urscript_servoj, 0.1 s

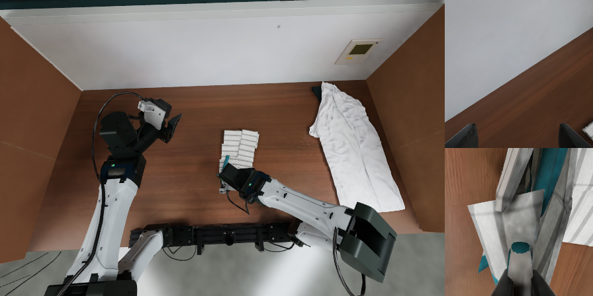R joints 53 84 49 -45 21 -40, 207 -71 92, 37 -9 -92, 93 5 37, 11. L joints 1 69 54 -5 32 22, 383 177 320, 82 -50 -28, -56 -81 -18, 50. Camera 62 26 804, 37 -1 -93, -4 -100 -1
servoj([0.9215, 1.4709, 0.8505, -0.7880, 0.3639, -0.7039]) # right
rq_move(224) # right
servoj([0.0193, 1.2044, 0.9379, -0.0856, 0.5519, 0.3897]) # left
rq_move(120) # left

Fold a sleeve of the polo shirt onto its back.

servoj([0.9348, 1.4769, 0.8033, -0.7715, 0.3407, -0.6857]) # right
rq_move(254) # right
rq_move(121) # left
